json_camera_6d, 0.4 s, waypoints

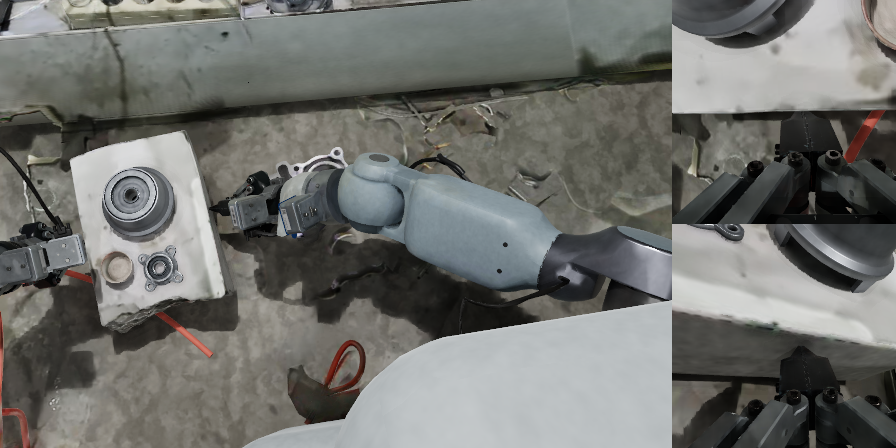R -188 -25 1120, -81 4 59, -22 -95 -22, 0. L -385 28 1110, 25 -15 96, 21 97 10, 0. Camera 1184, 0 -25 -97
{"right": {"position": [-0.188, -0.025, 1.120], "rotation": [-0.550, 0.309, -0.776, -0.216, -0.950, -0.225], "gripper": 0.000}, "left": {"position": [-0.385, 0.028, 1.110], "rotation": [0.945, -0.180, -0.274, 0.214, 0.972, 0.100], "gripper": 0.000}}

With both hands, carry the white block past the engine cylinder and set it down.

{"right": {"position": [-0.212, -0.027, 1.049], "rotation": [-0.478, 0.318, -0.819, -0.208, -0.947, -0.246], "gripper": 0.000}, "left": {"position": [-0.341, -0.005, 1.058], "rotation": [0.924, -0.144, -0.354, 0.202, 0.970, 0.133], "gripper": 0.000}}
